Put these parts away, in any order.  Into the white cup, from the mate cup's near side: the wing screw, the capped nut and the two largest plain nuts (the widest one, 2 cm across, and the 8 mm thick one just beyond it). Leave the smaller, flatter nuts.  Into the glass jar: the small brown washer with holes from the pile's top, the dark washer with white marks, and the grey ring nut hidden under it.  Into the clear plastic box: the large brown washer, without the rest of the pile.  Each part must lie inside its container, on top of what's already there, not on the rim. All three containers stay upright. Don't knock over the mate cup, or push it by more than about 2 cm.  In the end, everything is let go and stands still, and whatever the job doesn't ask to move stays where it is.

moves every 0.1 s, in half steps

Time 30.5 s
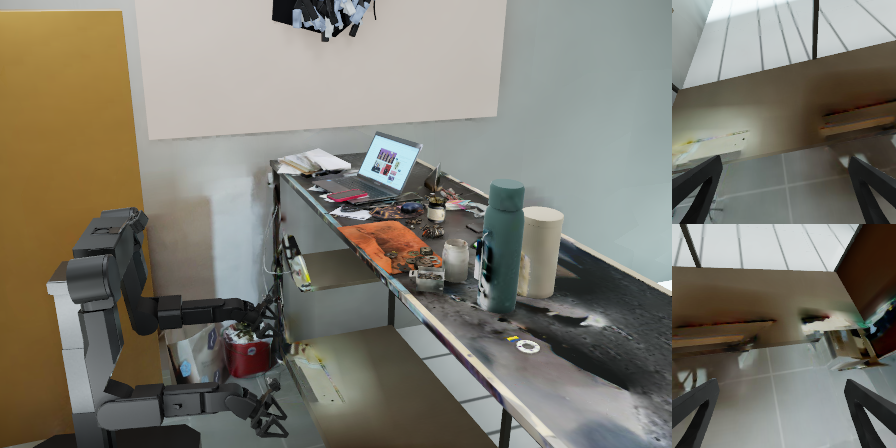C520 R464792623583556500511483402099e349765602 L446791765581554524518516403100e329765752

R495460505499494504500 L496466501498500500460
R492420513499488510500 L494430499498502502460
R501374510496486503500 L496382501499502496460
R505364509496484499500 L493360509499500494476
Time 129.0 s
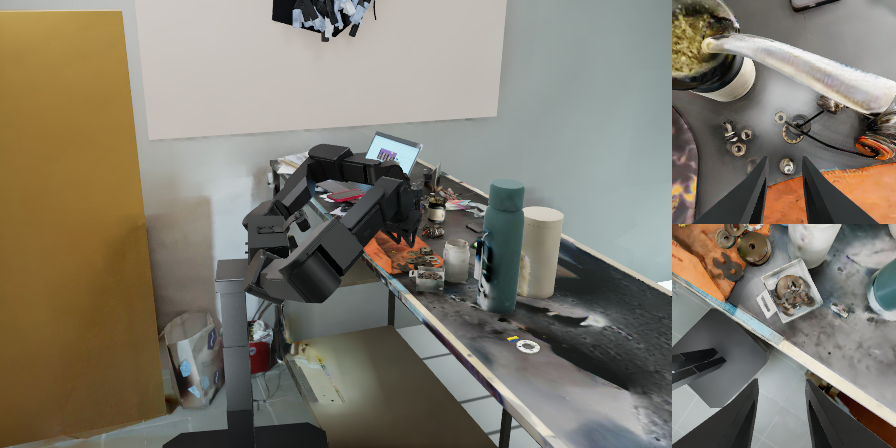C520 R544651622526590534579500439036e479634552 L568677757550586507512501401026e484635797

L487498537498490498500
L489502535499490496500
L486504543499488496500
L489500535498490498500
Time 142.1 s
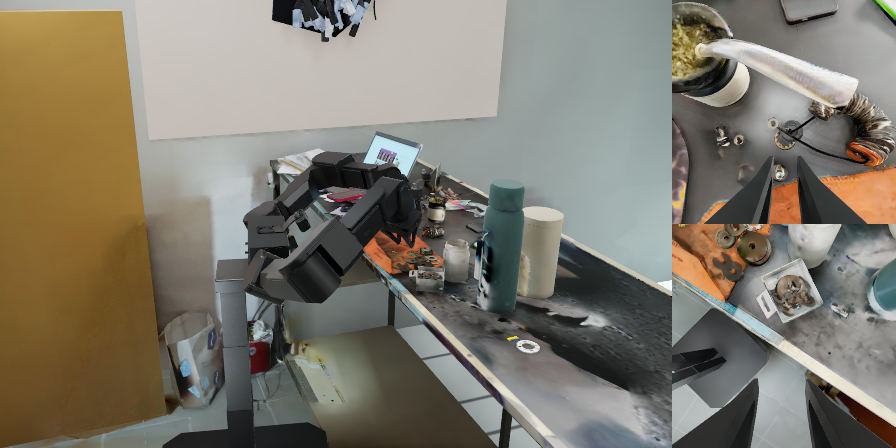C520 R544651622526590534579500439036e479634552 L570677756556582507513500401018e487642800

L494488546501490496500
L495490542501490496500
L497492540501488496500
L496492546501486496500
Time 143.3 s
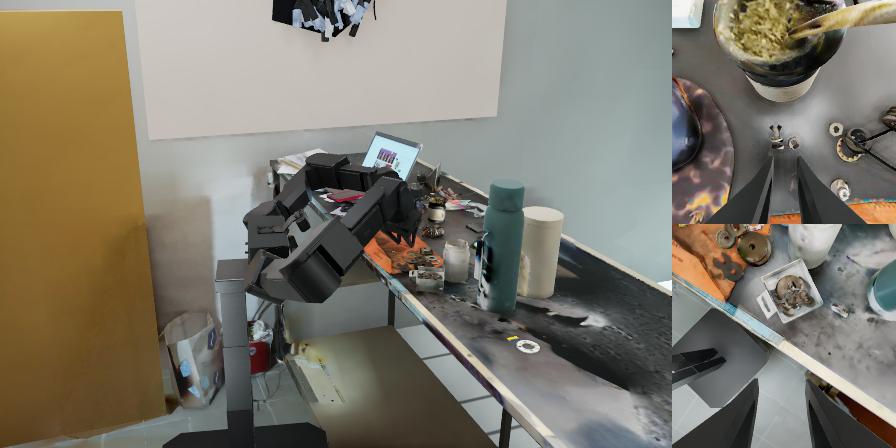C520 R544651622526590534579500439036e479634552 L568683769555582515524501403018e482644804

L506496517
L504496515
L505496511
L505494511
L505496511
L505496511
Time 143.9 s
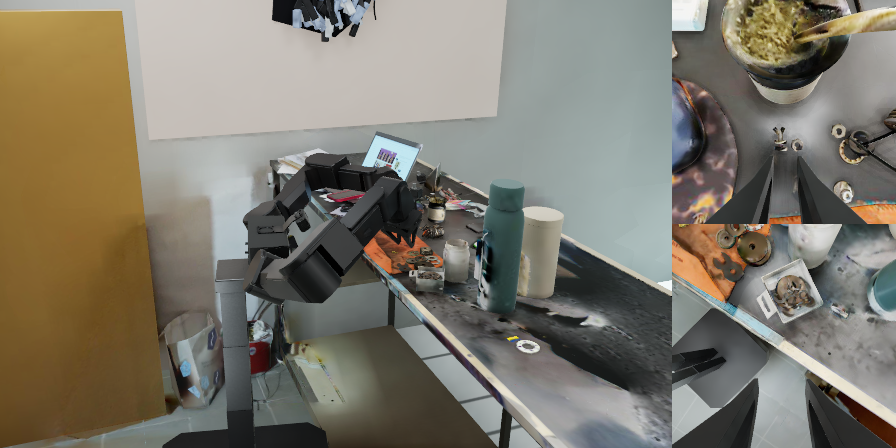C520 R544651622526590534579500439036e479634552 L568682770556582515525501403018e481644804

L505494511
L503496508
L501498504
hold
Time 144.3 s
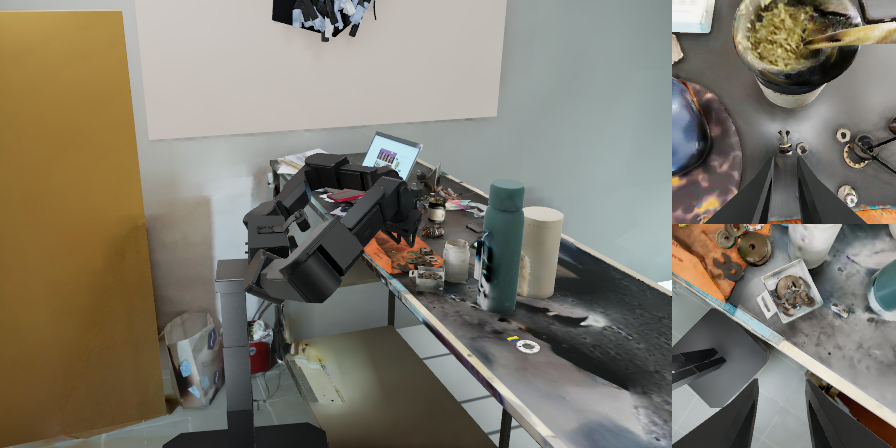C520 R544651622526590534579500439036e479634552 L569682771556582515526500403018e481644804

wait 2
L502502502
L501504504
L501504504
L502506502
L504512501
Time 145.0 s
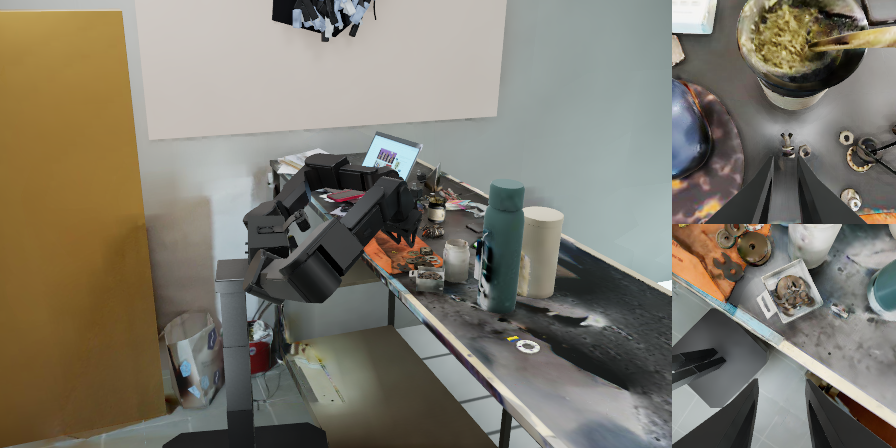C520 R544651622526590534579500439036e479634552 L569683772556581516526500404018e481644804

L504518501
L502514498
L504510499
L504510501
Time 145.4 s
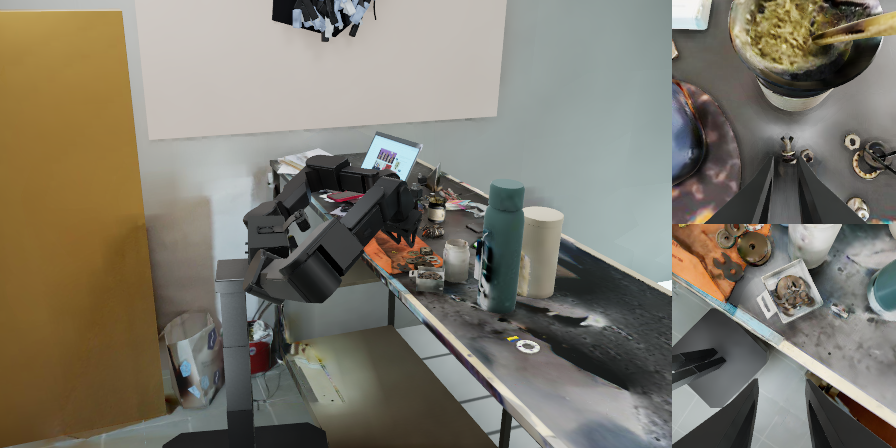C520 R544651622526590534579500439036e479634552 L570685772556581516526501404018e482646804

L504514499
L504512499
L502508498
L500506498
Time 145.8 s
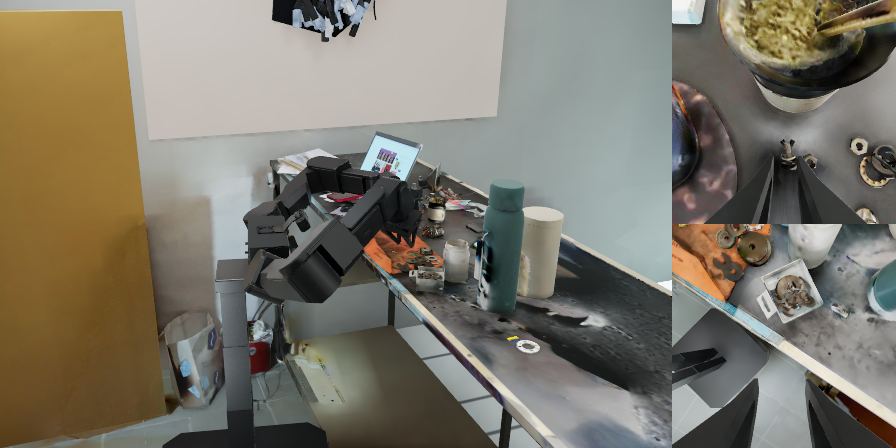C520 R544651622526590534579500439036e479634552 L571688772556582516526501404018e483647805

L500504498
hold
L499500496
L499500496
L499500496
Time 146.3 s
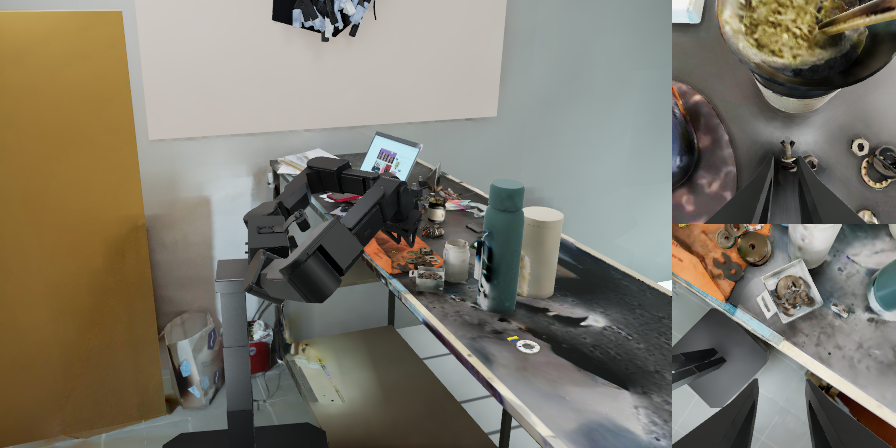C520 R544651622526590534579500439036e479634552 L571688772556581516526501404018e483647805

L499500496
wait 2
L500502498500500502489
L500502498500500502489
hold
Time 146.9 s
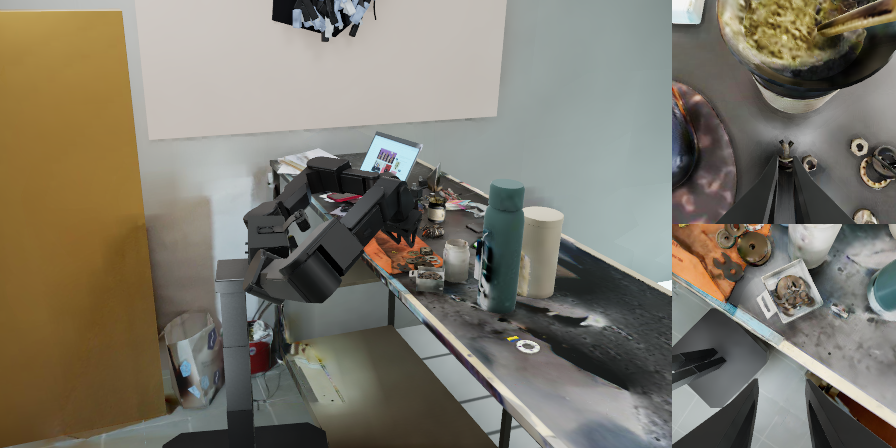C520 R544651622526590534579500439036e479634552 L571688772556581516526500404011e483647805

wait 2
L500500500500500500504
L500494500
L500488500
L491468495500502500500
L479450489500506498500
L476438471501512494500
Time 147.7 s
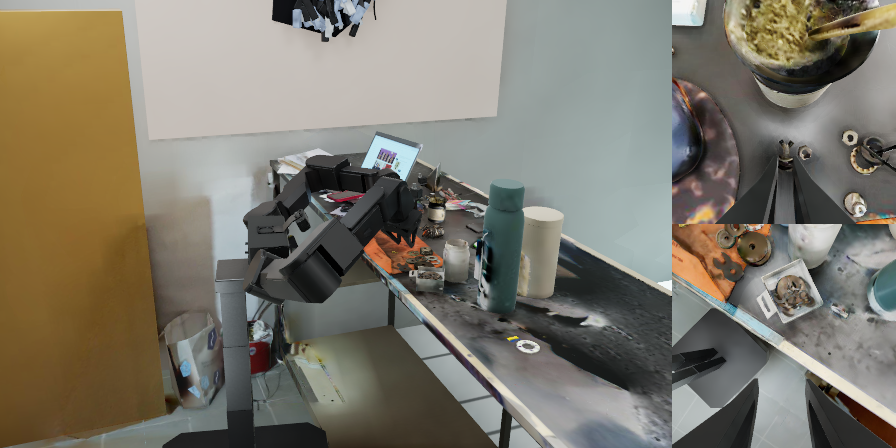C520 R544651622526590534579500439036e479634552 L569684771555582514524500403011e482645804

L470442452501516496500
L476456434500520498500
L490458424501522494500
L503466416501522494500
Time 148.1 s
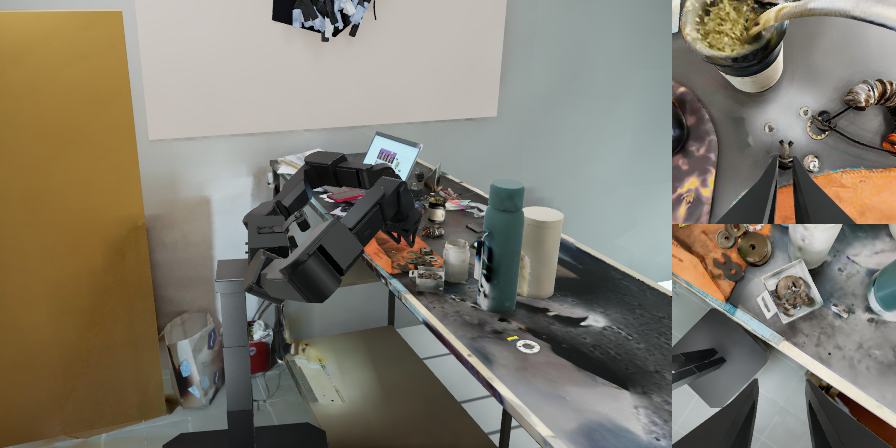C520 R544651622526590534579500439036e479634552 L566678760556583507514499401011e482642803

L507472414503520496500
L511478419502518498500
L513482419500518498500
L514482423501516496500
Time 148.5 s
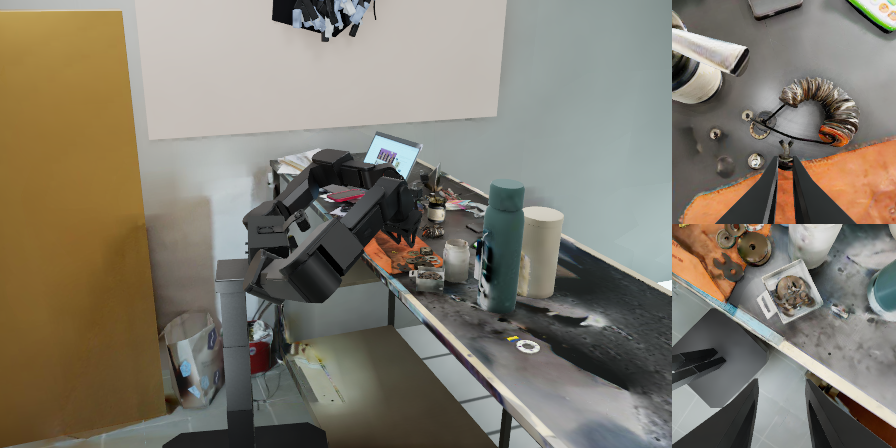C520 R544651622526590534579500439036e479634552 L567675746557582502503500400011e488639798

L516484423500514498500
L518492424500514500500
L522492426500514500500
L523492430498514500500
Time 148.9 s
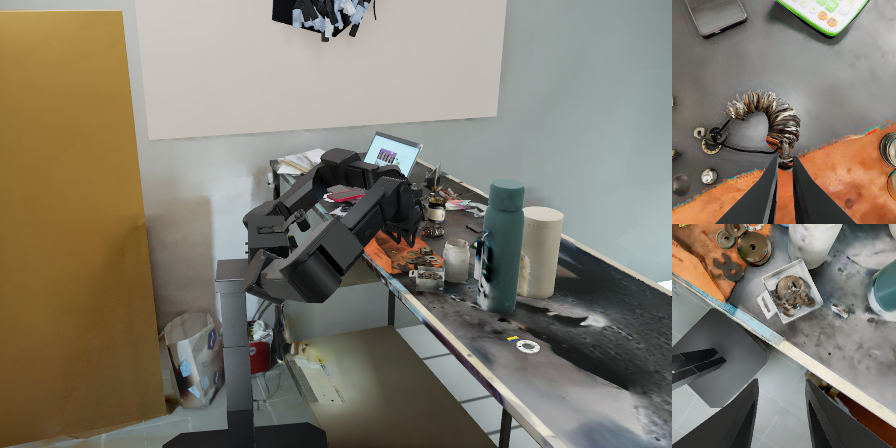C520 R544651622526590534579500439036e479634552 L571673730557582496491501400011e497636789

L526490429498512500500
L526490429498512500500
L526490427500514500500
L527490431500512500500
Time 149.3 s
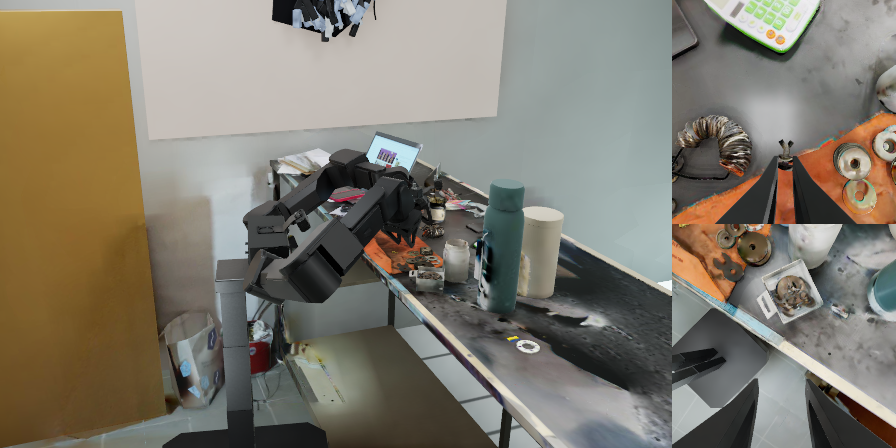C520 R544651622526590534579500439036e479634552 L575671716557582490482501402011e504635781

L529490431498512500500e540506455
L529490431498512502500e541508453
L531492432498512502500
L531488432498512500500
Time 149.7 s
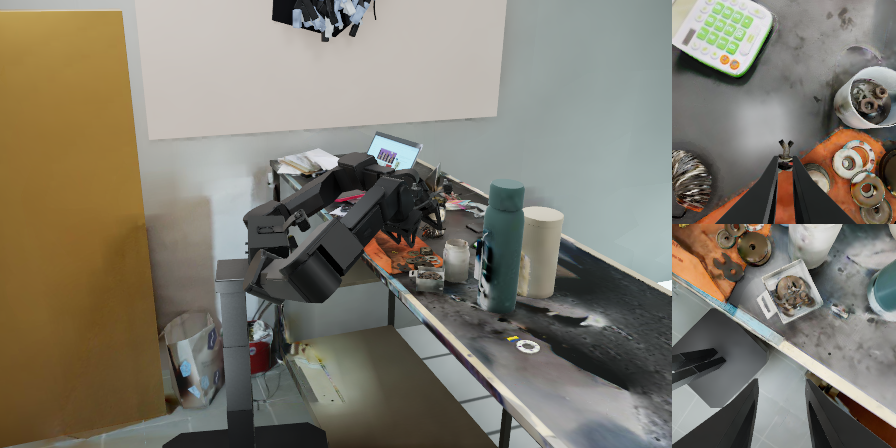C520 R544651622526590534579500439036e479634552 L580670702555582484472501404011e512636772

L531488432498512498500
L533490434498512500500
L531492436500512500500
L523492461
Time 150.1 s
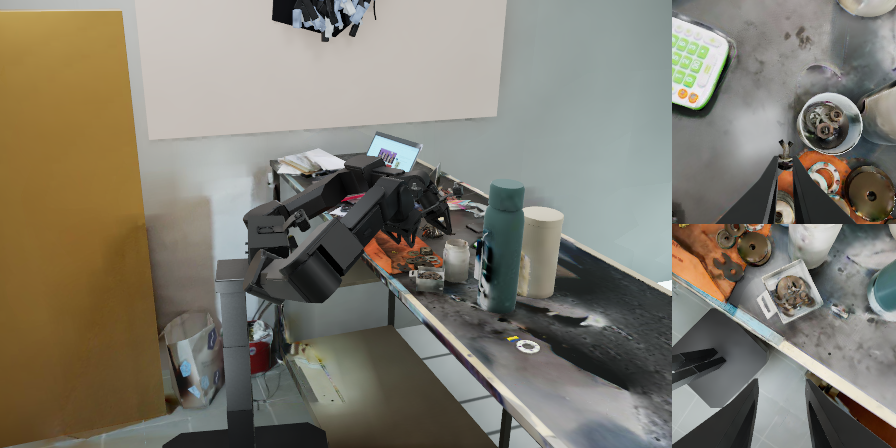C520 R544651622526590534579500439036e479634552 L585669689553582479463501407011e517635762

L521496466498506500500
L521498464498510500500
L521502462498508500500
L514500472
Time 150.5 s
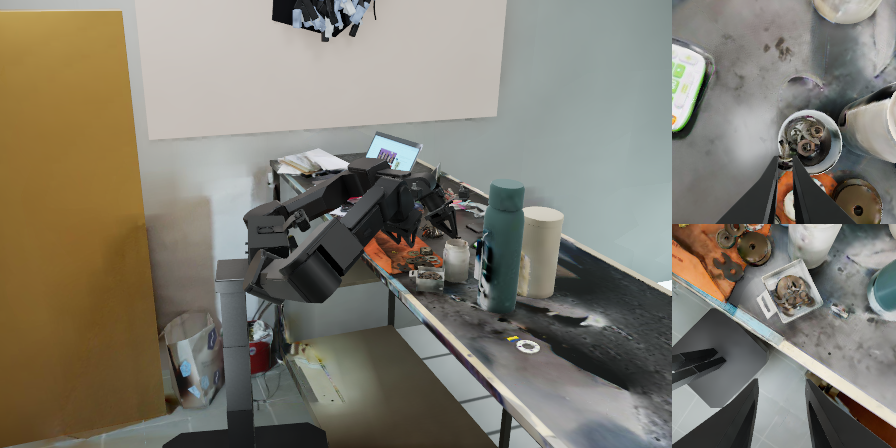C520 R544651622526590534579500439036e479634552 L587669683551582476457500410011e519636757

L513506481500502498500
L510510485500502498500
L508516487500502500500
L506514487
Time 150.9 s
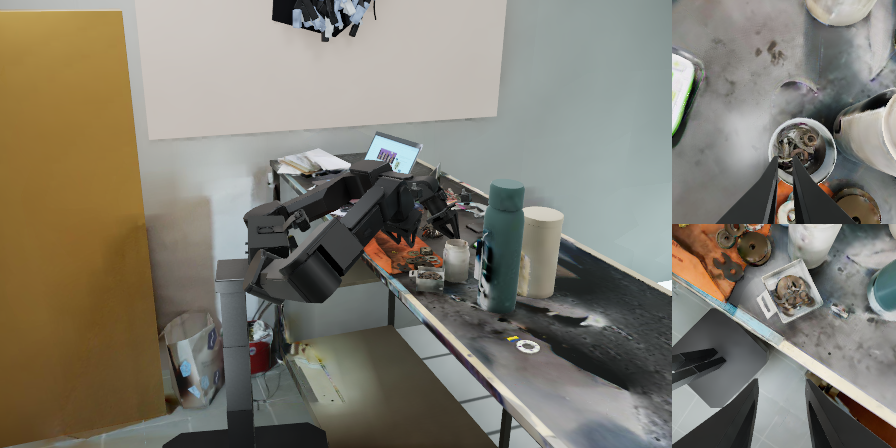C520 R544651622526590534579500439036e479634552 L589671680551582474455500411011e521638755

L508512489500502500500
L508512489
L507512491
L505510493500502500500
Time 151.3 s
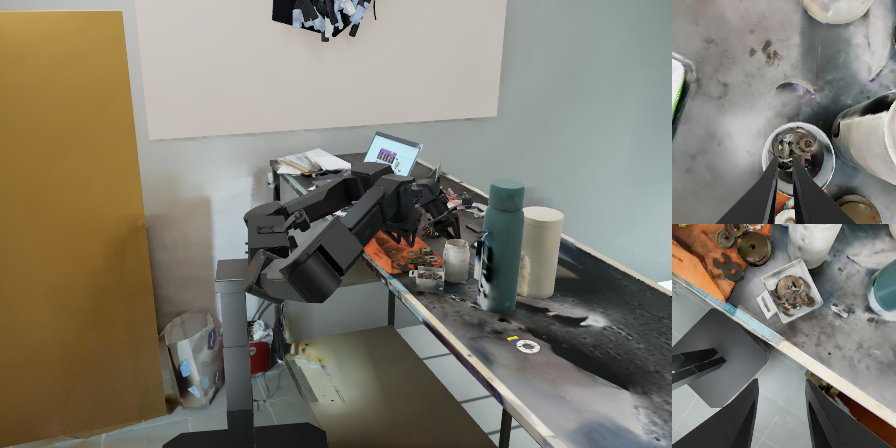C520 R544651622526590534579500439036e479634552 L589673678550582473454500411011e522639754

L505504495
L504500497
L504498499
L503500496
L503500496
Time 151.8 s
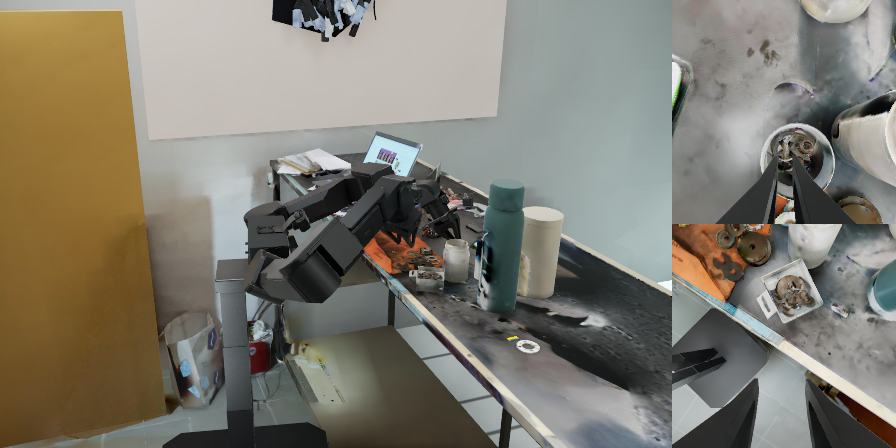C520 R544651622526590534579500439036e479634552 L589674678550582473453500411011e522639754

hold
hold
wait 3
L500506500
L498512500
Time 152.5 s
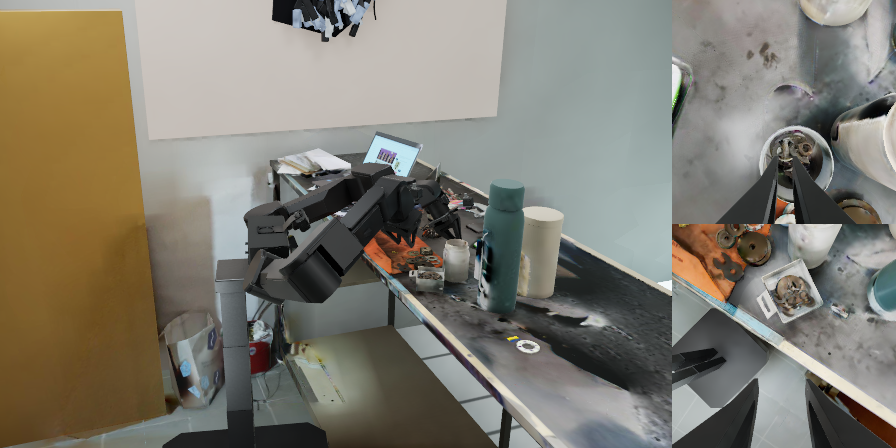C520 R544651622526590534579500439036e479634552 L590674677551582473454500411011e522639754

L498516500
L496516499
L498512502
L496510501
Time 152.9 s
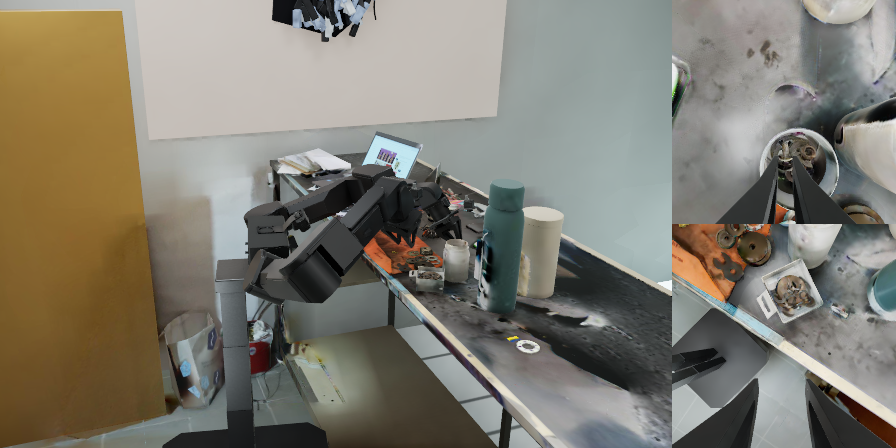C520 R544651622526590534579500439036e479634552 L590675678551582473454499411011e523640754

L496508501500500500514
L496506501502500500509
L494506501502502500505
L494506499
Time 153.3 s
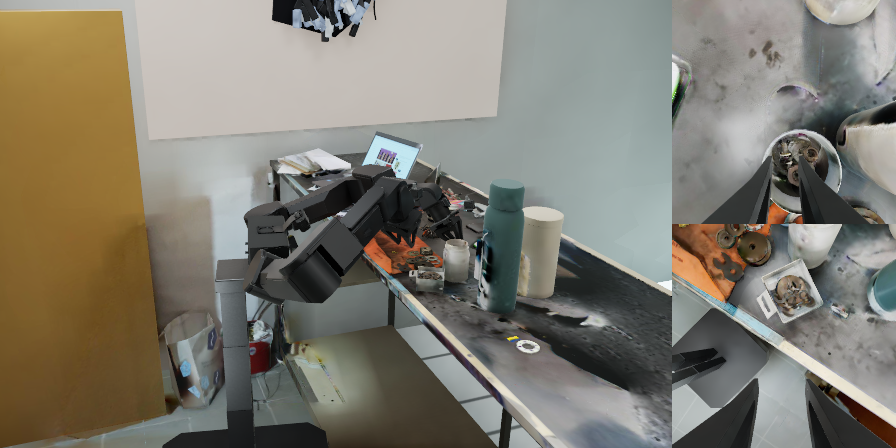C520 R544651622526590534579500439036e479634552 L591676678551581473455499411020e523641754

L492506499
L494504499
L498488500
L502472502
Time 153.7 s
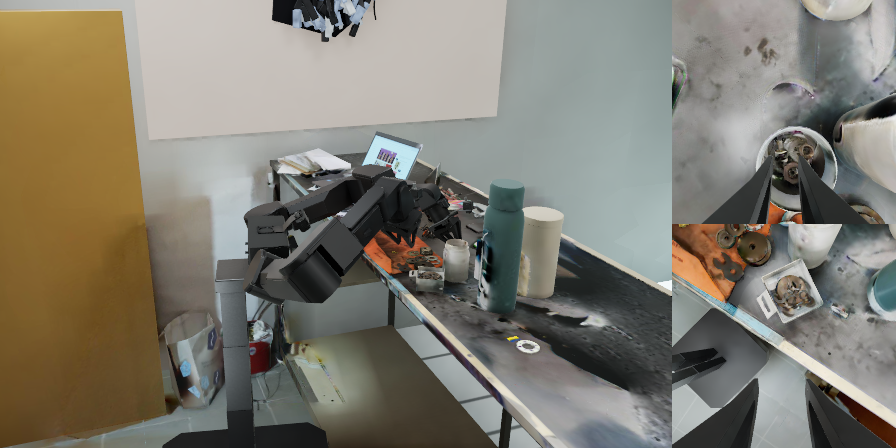C520 R544651622526590534579500439036e479634552 L590676677551582473454500411020e523641754

L500452516498496498509
L498436530499490496509
L491440551499482492505
L483456566497478490500
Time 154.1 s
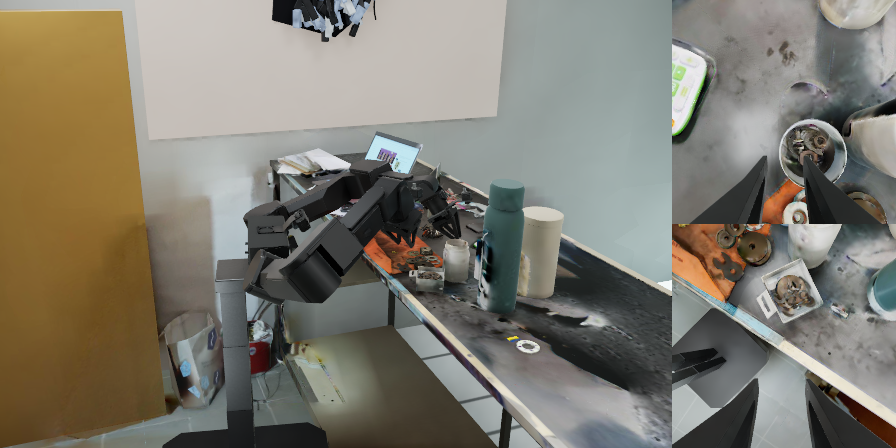C520 R544651622526590534579500439036e479634552 L589671682553582477460500408028e520637755

L471480567499482492500
L468488560499486494500
L468488558501488492500e475500549
L472490563501486492500
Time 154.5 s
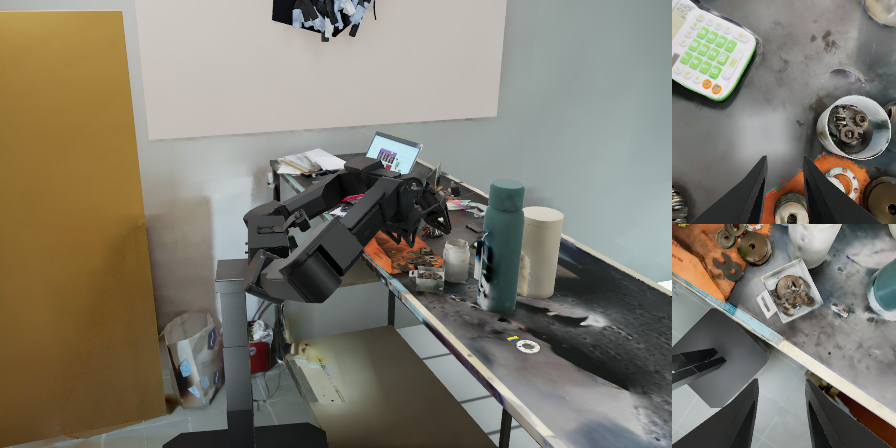C520 R544651622526590534579500439036e479634552 L585670697559579486474502403028e515637767

L470498561499486496500
L468500560499488496500
L470498561501488496500
L472498563501486496500
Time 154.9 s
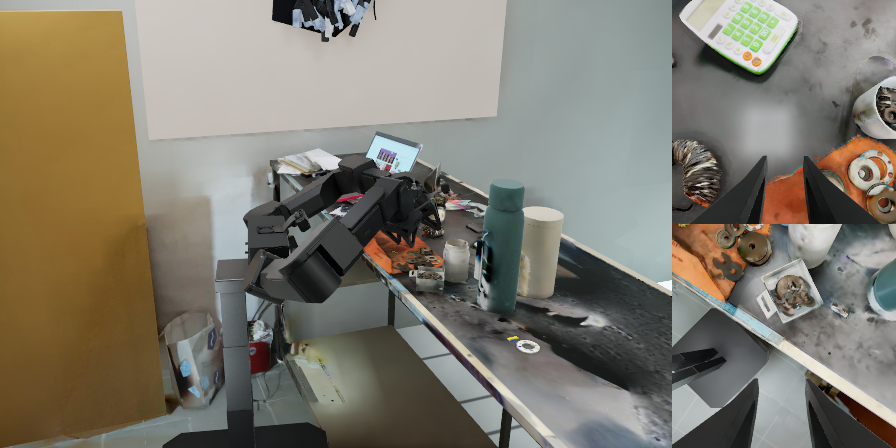C520 R544651622526590534579500439036e479634552 L580672708561579490483501401028e511638775

L474496563501486494500
L471490565501486492500
L471488565501486492500
L474490563501486492500
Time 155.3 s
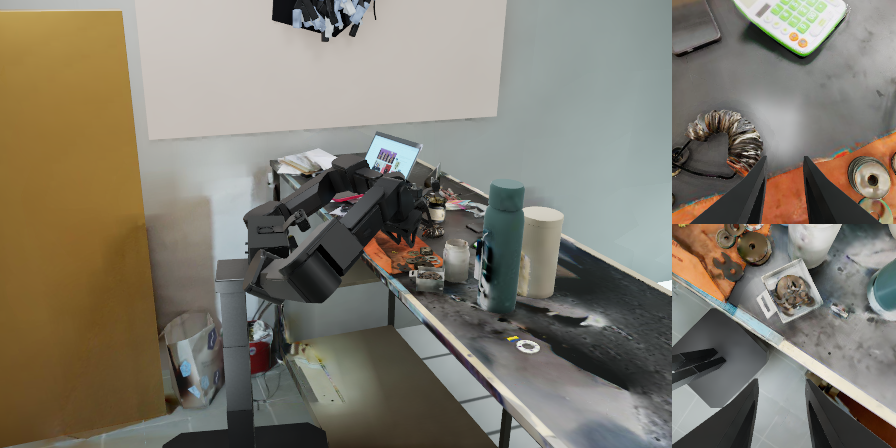C520 R544651622526590534579500439036e479634552 L574674722563578498496501400028e505640784

L474492563501486492500
L473492565501486492500
L473490565501486492500
L473490565499486492500
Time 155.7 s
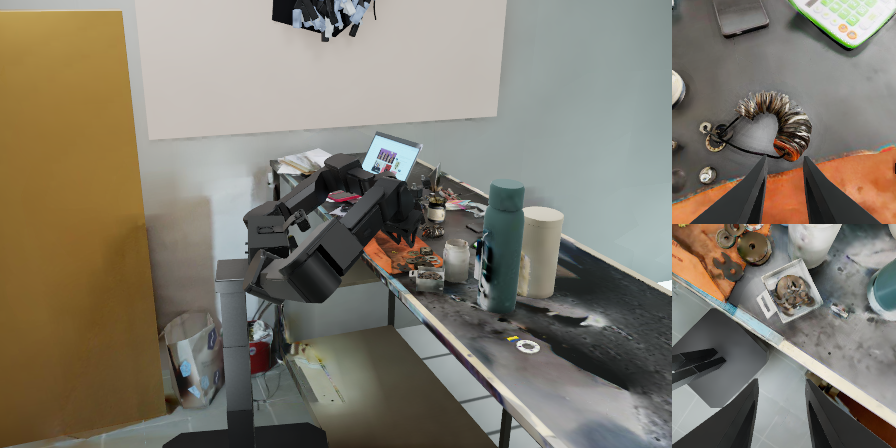C520 R544651622526590534579500439036e479634552 L570676735565576505506501400028e498641791

L473492565499484492500e461510537
L473494565501482492500
L481500536500490498500
L484504530500492498500
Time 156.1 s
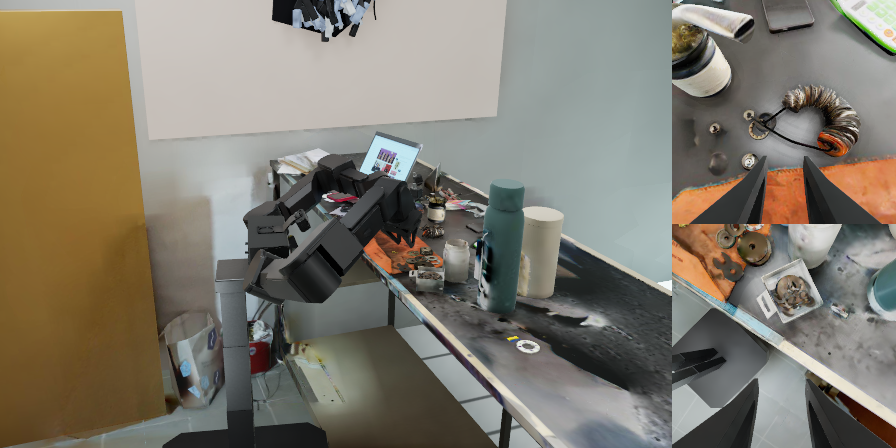C520 R544651622526590534579500439036e479634552 L567676745567573511516501401028e493643796

L487500537499488496500
L486504543499488496500
L490500529501492496500
L496504518
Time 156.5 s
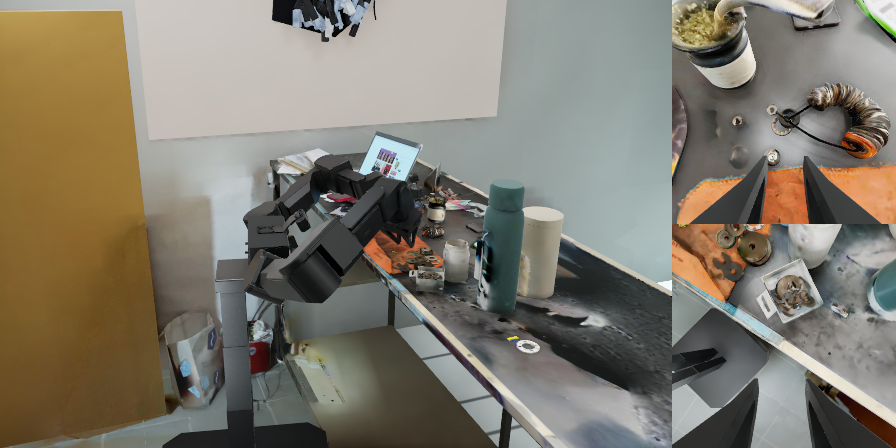C520 R544651622526590534579500439036e479634552 L564678751567572516523500403028e490644799

L498510512500496498500
L498514516
L498518512
L500512514500496500500
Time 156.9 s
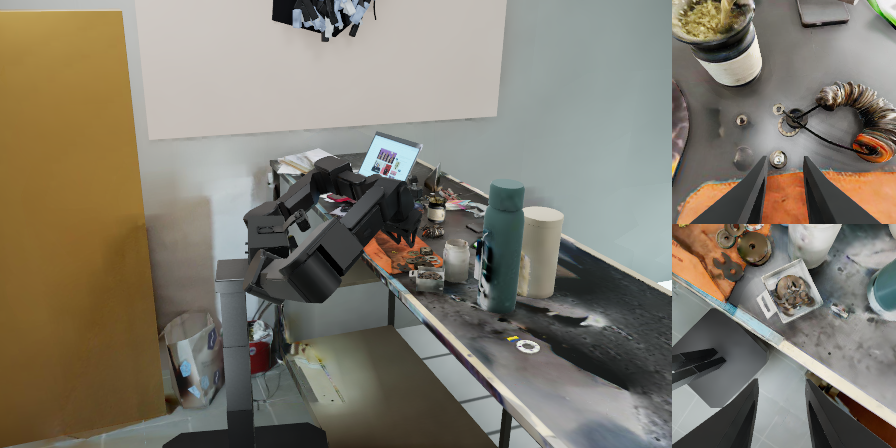C520 R544651622526590534579500439036e479634552 L565680753567572517525500403028e490646800

L500510512
L500512512500496498500
L499512510
L497508508
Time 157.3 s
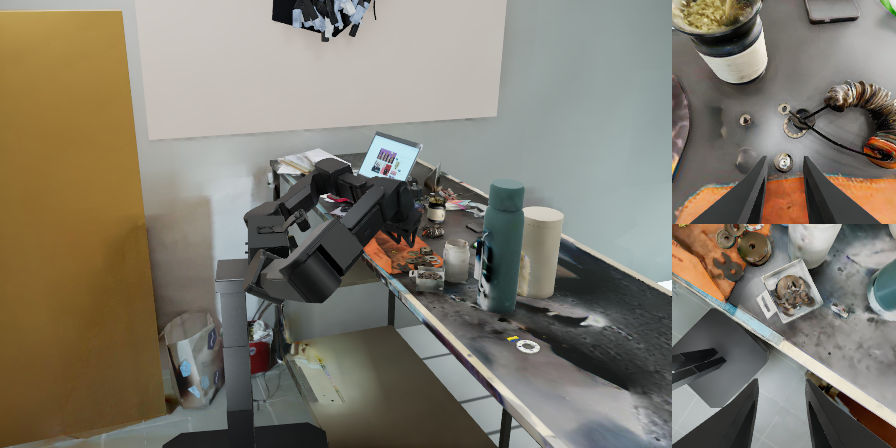C520 R544651622526590534579500439036e479634552 L565682754567572519526500404028e490647800

L497500504
L497498506
L499498504
L499498504
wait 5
L502510500
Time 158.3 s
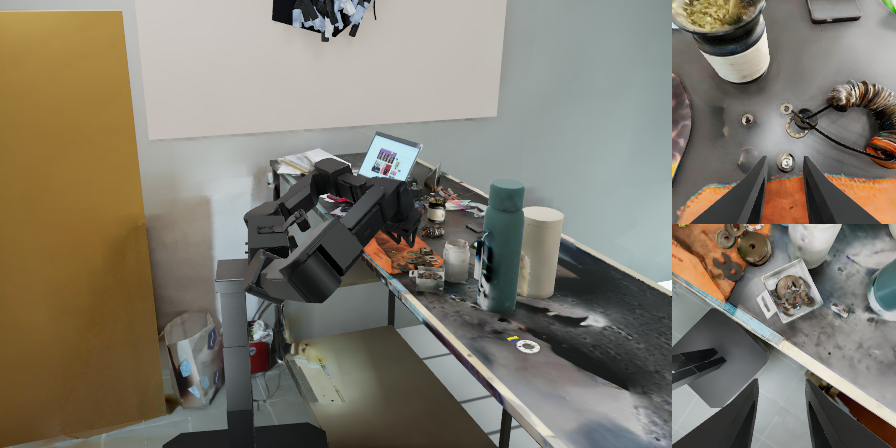C520 R544651622526590534579500439036e479634552 L565682755567571519527500404028e490647801

L504518501
L502524500
L502520500
L504514501
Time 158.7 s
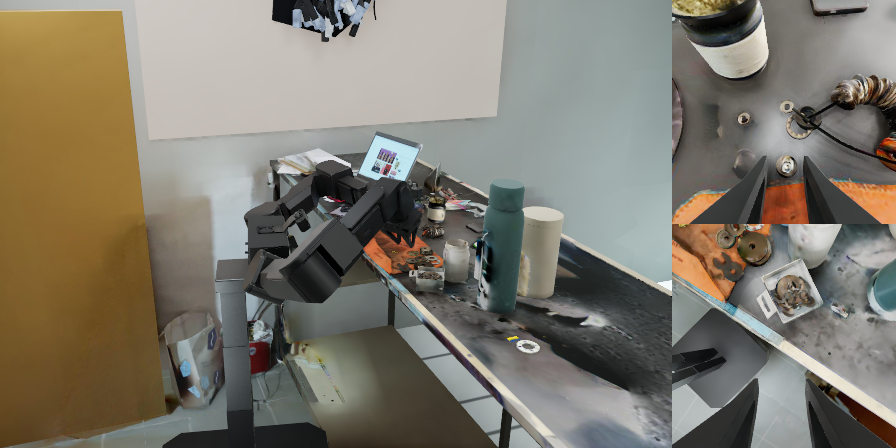C520 R544651622526590534579500439036e479634552 L565686755567572519527501404028e491649801

L504514501
L504514501
L502510502
L502510502
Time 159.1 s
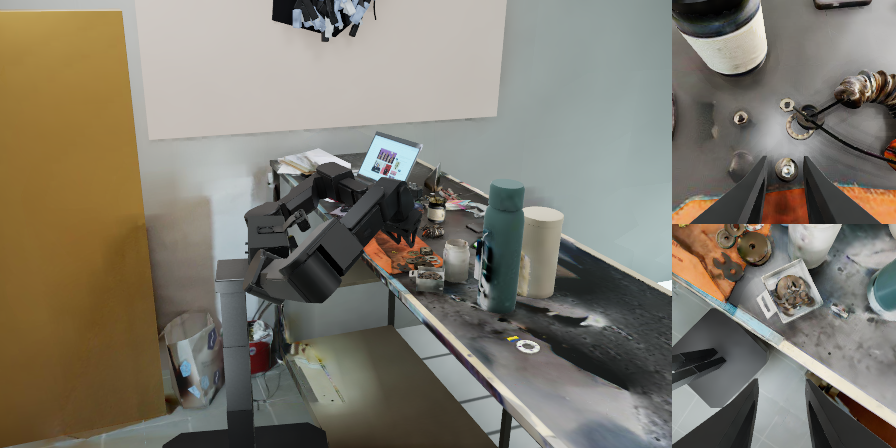C520 R544651622526590534579500439036e479634552 L566688755567572519527500404028e492651801

L502506500
L500504498
hold
hold
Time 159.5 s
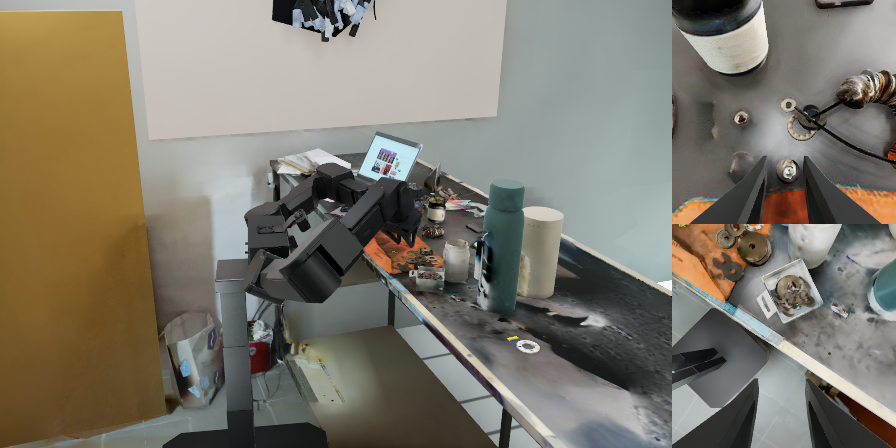C520 R544651622526590534579500439036e479634552 L566688756567572519527500404028e492651801

L500502498498500500483
L500500498498500500483
L500502500500500502492
L500500500500500502494
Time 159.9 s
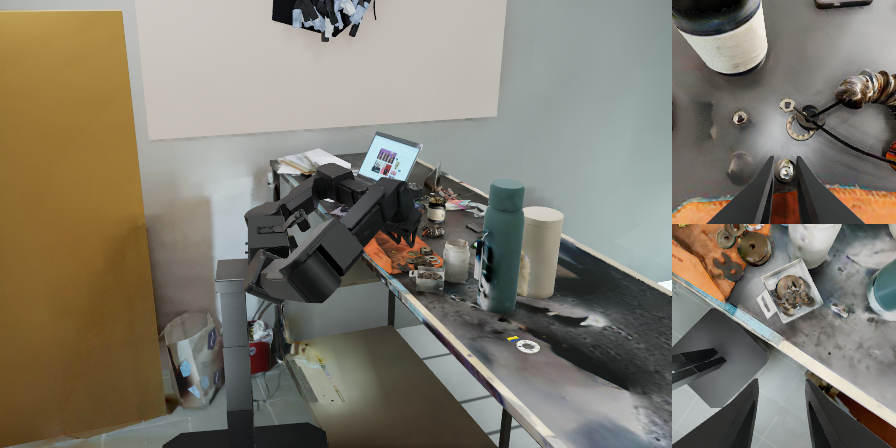C520 R544651622526590534579500439036e479634552 L566688755567572519527500404017e492652801

L500498500500500500494
L502496500500500498494
L500488500500500500504
L500480500
L495456489500506498500
L489436478500510498500
L497436459501514496500
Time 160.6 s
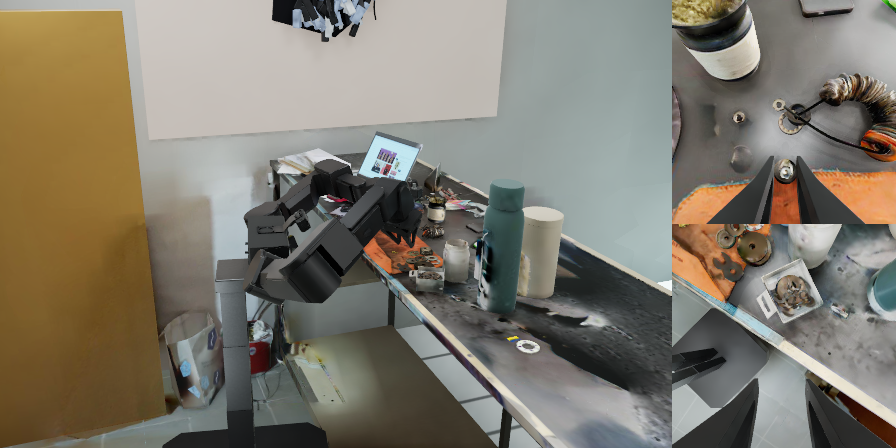C520 R544651622526590534579500439036e479634552 L564682753567572515522500403017e490648800

L507448444501518496500
L518470428500522500500
L526466427500520498500
L529470431500516498500
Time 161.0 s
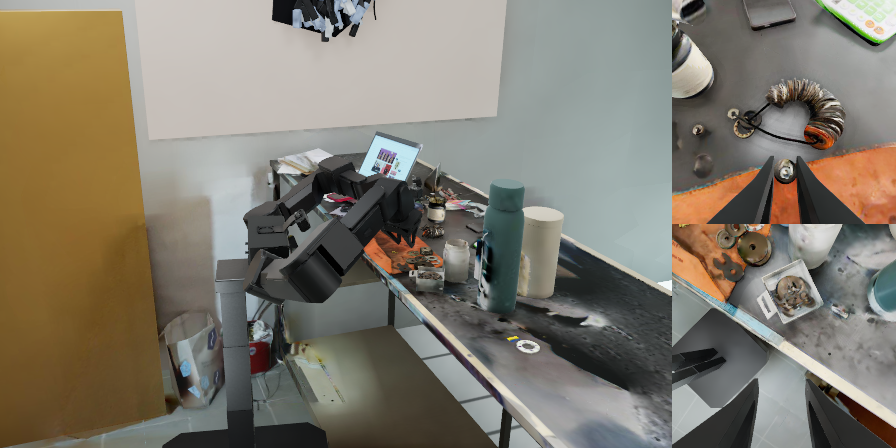C520 R544651622526590534579500439036e479634552 L566678741568573507509501400017e494645797

L531476432498514498500
L531478432498514498500
L533482432498514500500
L534488430500514502500e546506458
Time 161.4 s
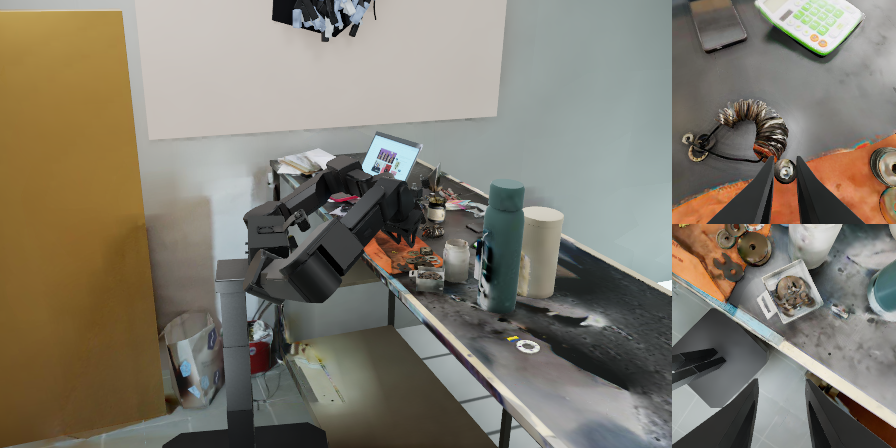C520 R544651622526590534579500439036e479634552 L571674728569572499498501400017e501642789

L533492432498512502500e546508456
L534498430498514502500
L533494432500514502500
L535488432498512502500
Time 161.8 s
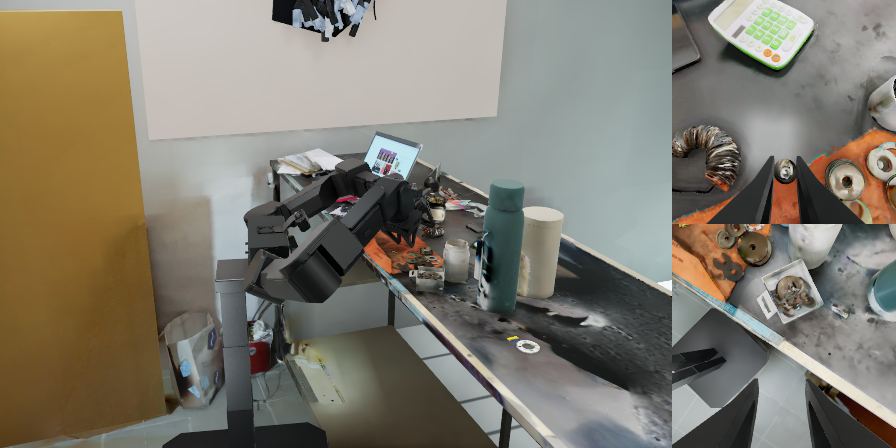C520 R544651622526590534579500439036e479634552 L577672712568573491485502401017e509643780

L535492432498512502500
L533494432498512502500
L533496432498512502500
L533494432498514502500e535514450
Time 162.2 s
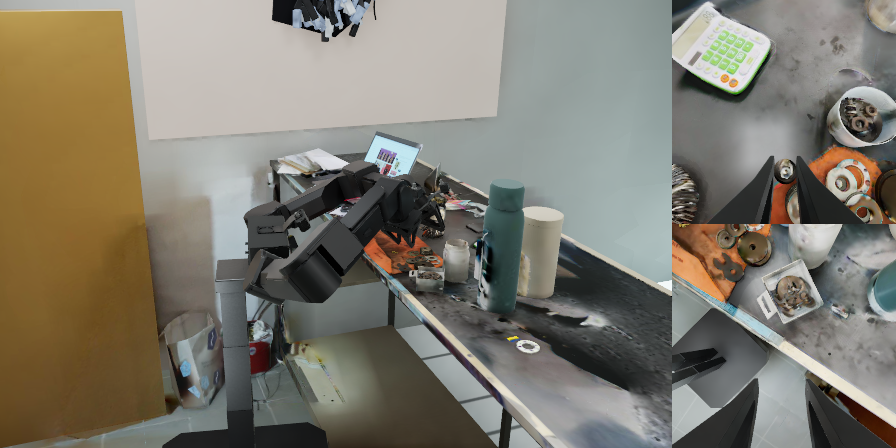C520 R544651622526590534579500439036e479634552 L582670698567573484474502403017e515642771

L533496432497512504500e535514450
L535496434497512504500
L533496434497514504500
L523498461496506503500
